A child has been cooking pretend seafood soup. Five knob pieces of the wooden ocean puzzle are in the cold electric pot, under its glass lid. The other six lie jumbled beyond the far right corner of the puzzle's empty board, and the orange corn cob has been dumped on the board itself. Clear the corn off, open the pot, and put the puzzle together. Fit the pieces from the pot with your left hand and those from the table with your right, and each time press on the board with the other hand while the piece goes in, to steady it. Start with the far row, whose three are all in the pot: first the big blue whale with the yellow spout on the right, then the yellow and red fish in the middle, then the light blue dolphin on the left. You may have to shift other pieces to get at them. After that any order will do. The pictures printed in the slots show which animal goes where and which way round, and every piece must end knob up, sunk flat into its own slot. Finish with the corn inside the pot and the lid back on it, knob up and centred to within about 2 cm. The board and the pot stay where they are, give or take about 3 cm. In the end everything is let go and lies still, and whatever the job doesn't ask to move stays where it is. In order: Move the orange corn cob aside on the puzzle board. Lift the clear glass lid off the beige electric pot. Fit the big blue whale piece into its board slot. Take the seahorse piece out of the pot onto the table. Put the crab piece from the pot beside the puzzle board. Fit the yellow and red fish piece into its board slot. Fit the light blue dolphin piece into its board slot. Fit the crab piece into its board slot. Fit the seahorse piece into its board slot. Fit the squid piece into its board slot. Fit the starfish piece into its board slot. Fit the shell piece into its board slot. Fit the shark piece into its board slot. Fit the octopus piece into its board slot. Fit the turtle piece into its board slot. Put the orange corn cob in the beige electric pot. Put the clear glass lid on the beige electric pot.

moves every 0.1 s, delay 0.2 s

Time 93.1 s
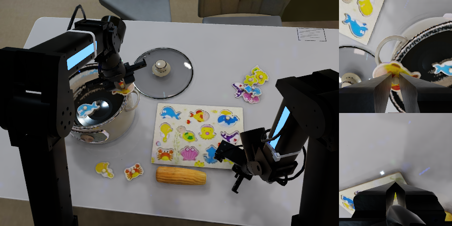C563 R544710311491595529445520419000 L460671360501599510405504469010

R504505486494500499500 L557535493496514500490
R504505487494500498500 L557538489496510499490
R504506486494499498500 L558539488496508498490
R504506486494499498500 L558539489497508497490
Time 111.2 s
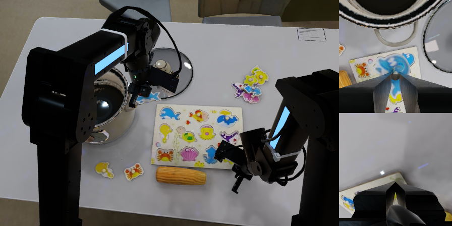C563 R544710311491595530445520419000 L476673349499600499532501595011

R504505487495500499500 L521558521502515499490
R504505486494500498500 L522558527501515499490
R504505486494499498500 L517551523501512499490
R504506486494499498500 L511544514501509499490
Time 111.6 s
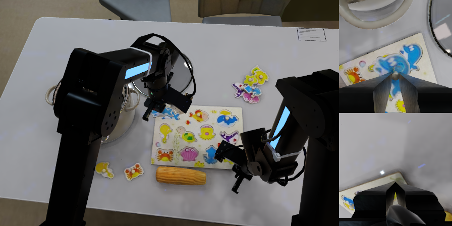C563 R544710311490595530445520419000 L484692353500600499547501588011

R504506486495500498500 L506529506500505500490
R504505486495500498500 L504519503
R504505487495500498500 L503508502
R504506486494500499500 L502504500
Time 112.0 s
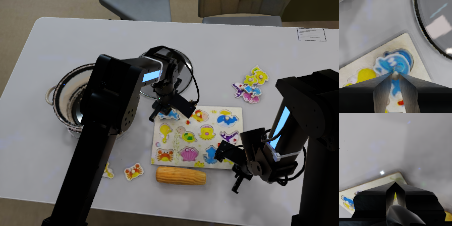C563 R544710311491595530445520419000 L487707358500600500555500583011

R504505486494500499500 L501502500
R504505486494499499500 L501502499
R504506486494499498500 L501502499
R504506486494500498500 L501502499
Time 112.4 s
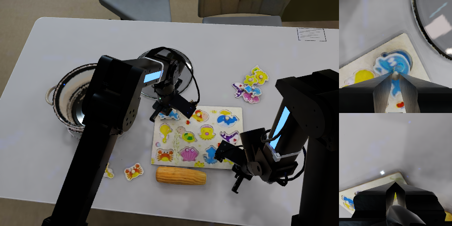C563 R544710311490595530445520419000 L488708358500600500556500583011

R504505486494500498500
R504505486494499498500
R504505486495499498500
R504505486495499498500
R504505486495500499500
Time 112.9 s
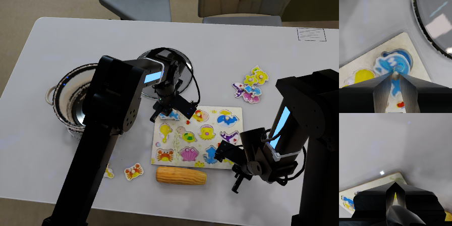C563 R544710311491595529445520419000 L488708358500600500556500583011

R504506486494500499500
R504506486494500498500
R504505486494499498500 L500503503502500500490
R504505486494499498500 L500505506503500499490
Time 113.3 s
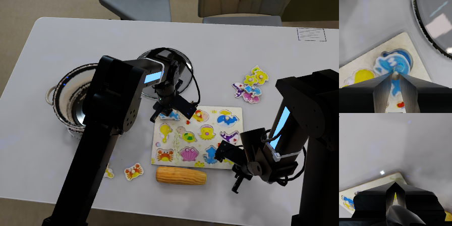C563 R544710311491595530445520419000 L488708358500600500556500583011

R504506486494499499500 L500505506503500499490
R504506486495500499500 L499504505
R504505486495500499500 L498504504
R504505487495500498500 L498503504
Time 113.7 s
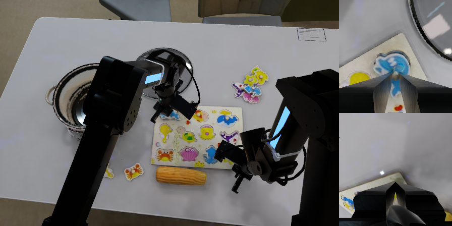C563 R544710311490595529445520419000 L488710359501600502556497583011

R504505486494499498500 L498502504
R504506486494499498500 L497504501
R504506486494499498500 L496505497499499501490
R504505486494500498500 L496505498
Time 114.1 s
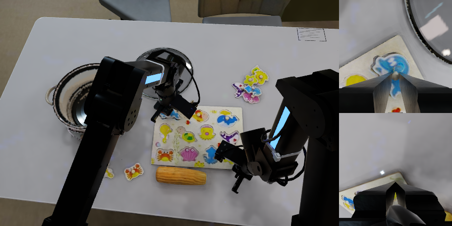C563 R544710311490595530445520419000 L489710360502600503556497583011

R504505486494500498500 L496505498
R504506486494500498500 L496505498
R504506486495499498500 L496505498
R504505486495500498500 L496504498
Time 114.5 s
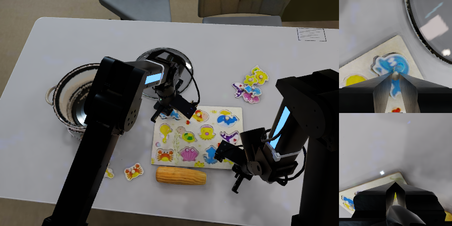C563 R544710311491595529445520419000 L489710360502600503556497583011

R504505487495500499500 L496504498
R504506486494500499500 L496504498
R504505486494499499500 L496504498
R504505486494499498500 L497504498
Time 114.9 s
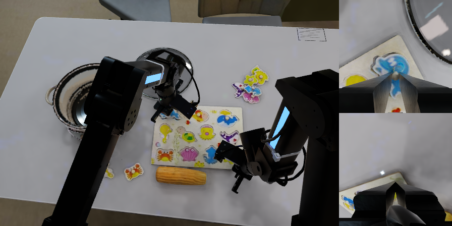C563 R544710311491595530445520419000 L489711360502600503556497583011

R504506486494500498500 L497504498
R504506486494500498500 L497504498
R504505486495499498500 L497504498
R504505486495499498500 L495505496498499501490
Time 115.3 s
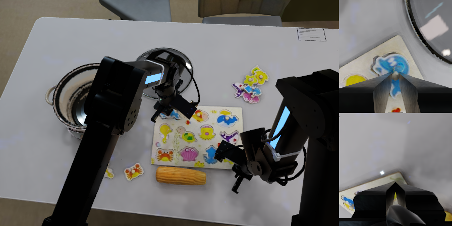C563 R544710311491595530445520419000 L489711360502600503556497583011

R504505486495500498500 L494506493498499502490
R504506486494500499500 L492507492497499502490
R504506487494500499500 L490507493498499502490
R504505486494499499500 L490506494498499502490
R504505486494499498500 L490506495498499502490
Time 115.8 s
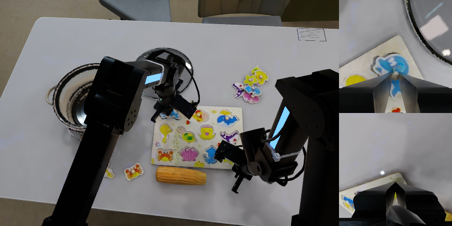C563 R544710311491595530445520419000 L489711360502600503556496583011

R504506486494500498500 L489506494498498502490
R504505486495500498500 L488507494498498503490
R504505486495499498500 L487507493497499503490
R504505486494499498500 L486507493497499503490
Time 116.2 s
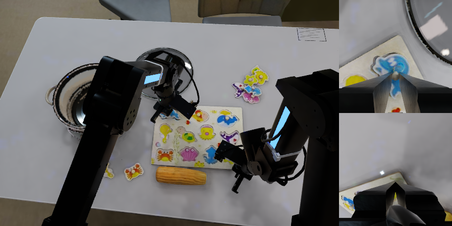C563 R544710311491595530445520419000 L488711360503600504556495583011

R504505486494500499500 L485507493497499503490
R504506486494500499500 L484507493497498504490
R504506486495499499500 L488507494498499504490
R504505486495499498500 L491506495498499504490
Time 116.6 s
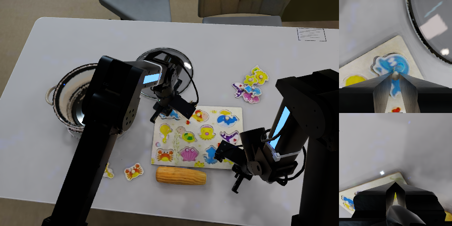C563 R544710311491595529445520419000 L488711360505600504556494583011

R504505487495500498500 L493506497499499504490
R504506486494500498500 L495506497499499503490
R504505486494499498500 L497506498
R504505486494499498500 L498507498500500503490
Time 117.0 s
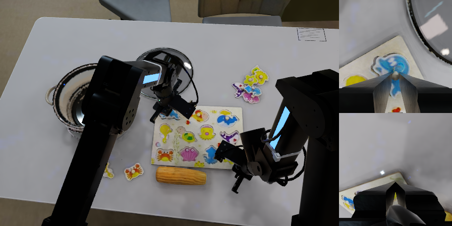C563 R544710311491595530445520419000 L488711360505600503556495583011

R504506486494500498500 L497507496
R504506486494500498500 L497507496
R504505486495500499500 L498506498
R504505486495499499500 L498506498
